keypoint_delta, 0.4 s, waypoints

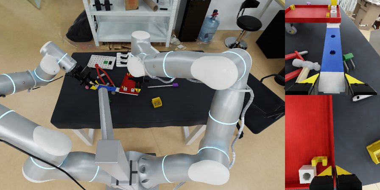R -16 858 593, -4 96 -28, 98 -1 -18, 3. L -316 885 645, 68 68 -27, -17 -21 -96, 36. Camera 965, 1 84 55, 100 -2 0

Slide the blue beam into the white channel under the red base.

R500500500504500499496500501 L509500498507506535495491466
